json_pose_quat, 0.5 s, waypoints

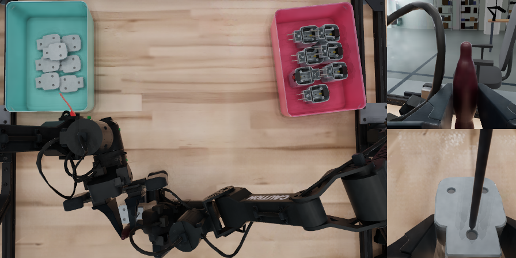R -170 130 29, -6 91 -40, 100 7 0, 42. L -165 116 172, -97 -23 0, -23 97 0, 16. Camera -3 3 700, 4 -2 -100, -1 -100 2
{"right": {"position": [-0.170, 0.130, 0.029], "rotation": [0.398, -0.571, -0.612, -0.375], "gripper": 0.042}, "left": {"position": [-0.165, 0.116, 0.172], "rotation": [0.704, 0.081, -0.701, 0.079], "gripper": 0.016}}

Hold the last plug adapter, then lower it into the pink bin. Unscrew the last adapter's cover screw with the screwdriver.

{"right": {"rotation": [0.397, -0.572, -0.613, -0.374], "gripper": 0.035}, "left": {"position": [-0.165, 0.116, 0.169], "rotation": [0.704, 0.079, -0.701, 0.081], "gripper": 0.009}}
